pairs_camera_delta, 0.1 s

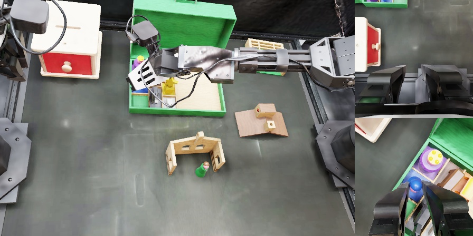R -96 -108 792, -51 4 86, 74 -50 46, 17. L -288 -89 560, 18 44 88, 10 88 -46, 25. Camera 700, 19 -47 -86

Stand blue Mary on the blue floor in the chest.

R: position x=+1 y=+8 z=+13 rotation rx=-0.2 ry=+1.3 rz=-1.0 grip=-15 | L: position x=+0 y=+0 z=+0 grip=-1
